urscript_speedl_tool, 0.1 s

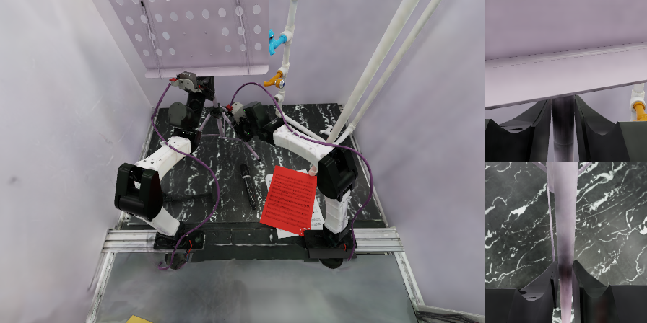R -31 683 544, -60 60 54, 62 -8 78, 13. L -129 420 606, 28 -54 80, 94 -2 -34, 19. Camera 853, -2 86 51, 100 2 0

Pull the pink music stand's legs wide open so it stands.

speedl(in_tool([0.003, -0.004, -0.001, 0.02, 0.02, 0.00]), a=5) # right
rq_move(255) # right
speedl(in_tool([0.001, -0.006, 0.001, 0.00, 0.00, 0.00]), a=5) # left
rq_move(255) # left
